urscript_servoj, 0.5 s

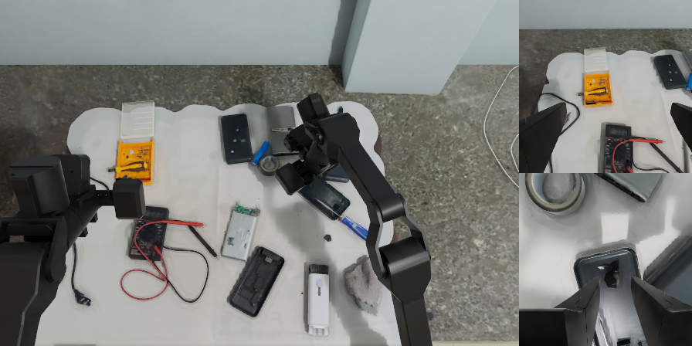R joints 19 141 126 -66 -2 -15, 486 -109 50, 14 9 -99, 56 -83 0, 26. L joints 1 68 73 -44 0 1, 350 284 293, 77 1 -63, 0 -100 -1, 86. Camera 44 8 924, 45 0 -89, 0 -100 0
servoj([0.3311, 2.4541, 2.1968, -1.1494, -0.0434, -0.2646]) # right
rq_move(178) # right
servoj([0.0112, 1.1954, 1.2708, -0.7593, 0.0008, 0.0154]) # left
rq_move(1) # left

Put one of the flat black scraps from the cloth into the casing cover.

servoj([0.1478, 2.3233, 2.2194, -1.2999, -0.0426, -0.0560]) # right
rq_move(175) # right
rq_move(0) # left
